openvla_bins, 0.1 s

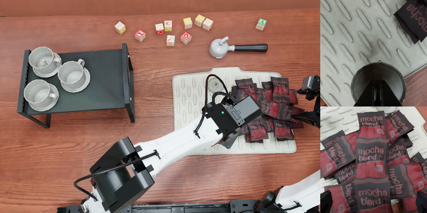R 421 -5 798, -57 5 82, 39 -86 33, 83. L 177 74 810, 18 13 98, 82 52 -22, 6. Camera 895, -3 -35 -94

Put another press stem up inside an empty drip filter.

128 128 128 128 128 128 208 122 125 124 128 127 125 0
